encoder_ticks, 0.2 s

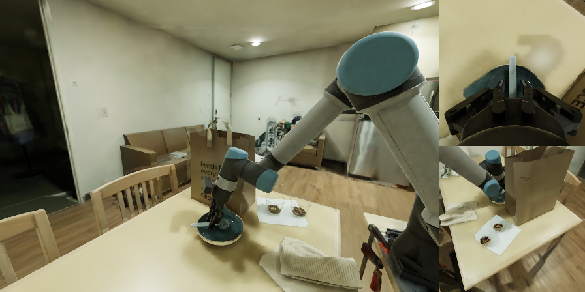R joints -179 -57 110 -158 -77 -39, 624 197 46, 25 23 -94, 66 -75 0, 38. Camera 286 660 485, 53 -81 -23, -84 -55 1
8,1405,3299,245,1171,1602,38

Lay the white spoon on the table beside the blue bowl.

9,1406,3295,248,1171,1604,0
